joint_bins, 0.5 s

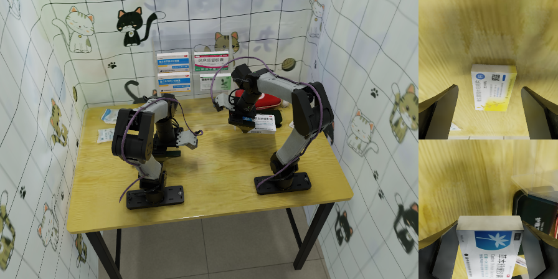R joints 24 76 55 -53 -11 -59, 233 -125 106, 17 28 -94, 98 -12 15, 74. L joints -18 69 38 -58 4 81, 167 197 50, 0 -8 -100, -99 17 -1, 78. Camera -692 134 1069, 66 -9 -74, -13 -99 0

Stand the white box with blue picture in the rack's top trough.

137 130 153 135 139 145 197 128 128 128 128 128 128 227
